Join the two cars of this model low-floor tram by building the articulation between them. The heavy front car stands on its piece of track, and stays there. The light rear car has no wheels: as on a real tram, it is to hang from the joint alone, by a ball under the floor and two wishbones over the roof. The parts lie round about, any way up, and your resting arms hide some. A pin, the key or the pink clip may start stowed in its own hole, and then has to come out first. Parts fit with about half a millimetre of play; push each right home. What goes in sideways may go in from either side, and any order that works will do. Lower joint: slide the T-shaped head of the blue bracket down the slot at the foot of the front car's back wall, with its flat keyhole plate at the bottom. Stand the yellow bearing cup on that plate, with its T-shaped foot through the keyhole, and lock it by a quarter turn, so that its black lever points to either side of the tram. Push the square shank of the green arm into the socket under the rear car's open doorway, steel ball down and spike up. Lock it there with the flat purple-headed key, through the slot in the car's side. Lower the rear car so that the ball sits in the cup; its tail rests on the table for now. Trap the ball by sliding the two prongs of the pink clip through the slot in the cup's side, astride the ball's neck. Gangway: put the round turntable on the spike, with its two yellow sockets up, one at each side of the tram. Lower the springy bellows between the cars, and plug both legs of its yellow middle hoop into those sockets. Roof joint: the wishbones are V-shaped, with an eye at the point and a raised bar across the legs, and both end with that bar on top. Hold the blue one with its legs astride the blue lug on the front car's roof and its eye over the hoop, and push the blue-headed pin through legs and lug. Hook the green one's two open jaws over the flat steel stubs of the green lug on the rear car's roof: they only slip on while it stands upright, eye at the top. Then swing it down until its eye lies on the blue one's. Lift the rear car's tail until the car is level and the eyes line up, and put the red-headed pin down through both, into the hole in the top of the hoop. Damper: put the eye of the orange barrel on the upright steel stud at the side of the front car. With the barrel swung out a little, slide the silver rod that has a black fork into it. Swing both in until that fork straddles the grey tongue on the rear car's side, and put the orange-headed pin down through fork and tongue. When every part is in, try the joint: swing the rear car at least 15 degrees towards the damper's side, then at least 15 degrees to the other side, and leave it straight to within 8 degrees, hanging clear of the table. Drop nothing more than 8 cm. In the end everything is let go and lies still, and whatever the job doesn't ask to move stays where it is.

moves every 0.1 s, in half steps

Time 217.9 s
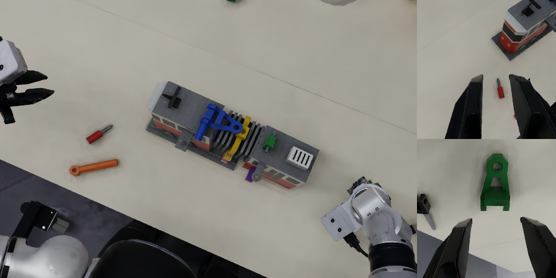C576 R576721277531593519444502583044e557655229 L435673316565568533547499411024e405646255

hold
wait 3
R503510501
R506522504
R510528507
R513526510503502497500
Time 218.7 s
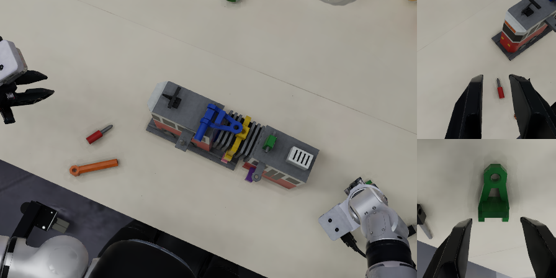C576 R575725278529594518444501583044e557656230 L435673316565568533547499411024e405646255

R512514508
R514512507
R513510505
R513514505
R513512505
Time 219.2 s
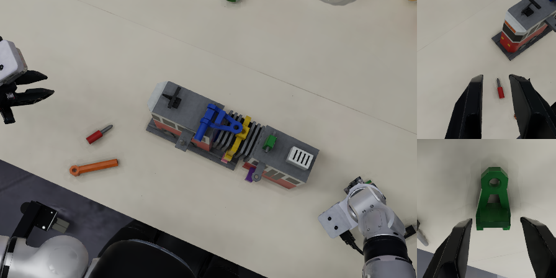C576 R577729279529594519444501583044e557659232 L435673316565568533547499411024e405646255

R513512505
R513512505
R512510503
R512504501
R508500499
